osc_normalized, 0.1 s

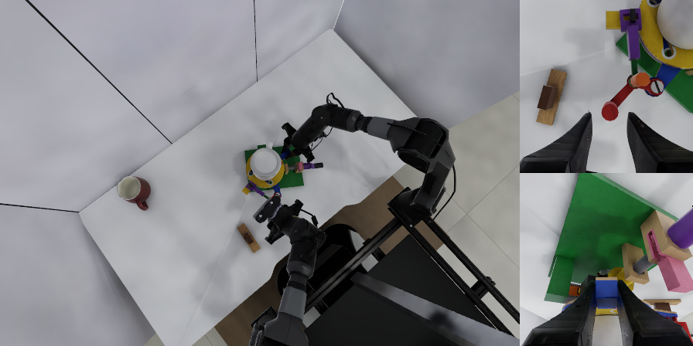R 379 -92 90, 5 51 -86, -100 8 -1, 18. L 242 77 141, 37 7 -93, 19 -98 0, 33. Camera 240 140 1022, 15 -12 -98, -63 -78 0

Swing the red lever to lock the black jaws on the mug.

[0.000, 0.000, 0.000, 0.000, 0.000, 0.000, 0.92, 0.011, -0.002, -0.027, 0.001, 0.000, 0.005, 0.33]
